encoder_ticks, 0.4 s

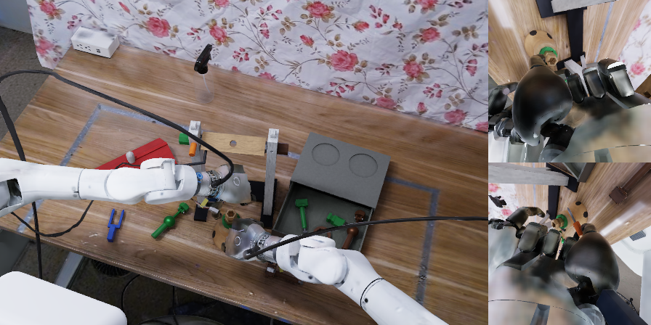R joints 31 -78 -116 -128 -68 20 -4, 418 -98 116, 32 2 -95, -16 -98 -8, 11, tips 5 -161 234, 4 -180 236, 9 -149 145, 31 -152 138, 49 -153 126. L joints -3 43 81 -120 48 11 -47, 497 -30 147, 12 19 -97, 80 -60 -2, 55, tips -38 139 229, -37 206 226, -17 159 128, 3 162 122, 21 171 111. Camera -113 -283 1311, 53 19 -83, 33 -94 0
2405,1161,731,595,1273,2279,1999,11,5,-161,234,4,-180,236,9,-149,145,31,-152,138,49,-153,126,2012,2537,2966,680,2594,2179,1509,55,-38,139,229,-37,206,226,-17,159,128,3,162,122,21,171,111

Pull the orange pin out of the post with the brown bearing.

2236,1252,723,582,1248,2096,2157,2,4,-160,235,4,-181,237,9,-149,145,31,-152,138,49,-153,126,2012,2537,2966,680,2594,2179,1509,58,-38,140,229,-37,205,226,-17,159,128,3,162,122,21,171,111
